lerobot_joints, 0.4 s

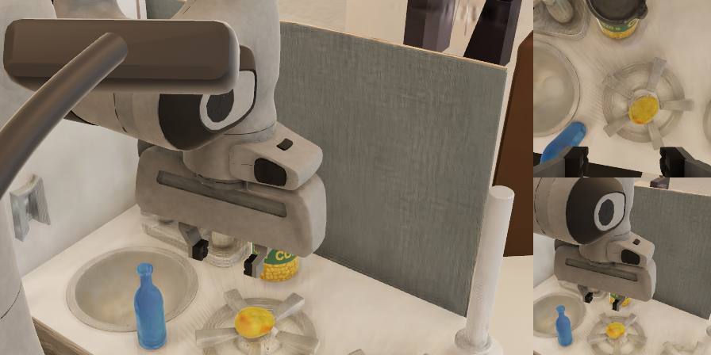R joints 2 22 -3 -165 -3 181 37, 295 -4 119, -11 -2 -99, 18 -98 0, 51. Camera -170 -389 590, 69 49 -53, 58 -81 0
{"j1.pos": 2.0, "j2.pos": 21.8, "j3.pos": -2.7, "j4.pos": -165.1, "j5.pos": -2.8, "j6.pos": 180.7, "j7.pos": 37.0, "grip.pos": 65}

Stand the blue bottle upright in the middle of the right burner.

{"j1.pos": 8.0, "j2.pos": 17.7, "j3.pos": -0.5, "j4.pos": -168.7, "j5.pos": 0.0, "j6.pos": 178.7, "j7.pos": 42.7, "grip.pos": 65}
